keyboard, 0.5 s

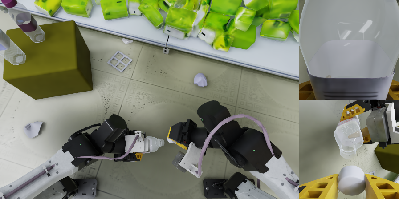R 74 641 100, -69 72 10, -66 -67 34, 27. L -40 754 88, 66 75 2, 4 -1 -100, 46. Camera 893, 0 94 34, 100 0 0

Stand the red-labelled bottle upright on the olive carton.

R> a1 r1 s1 q1 j1 x13 L> d1 r1 x28
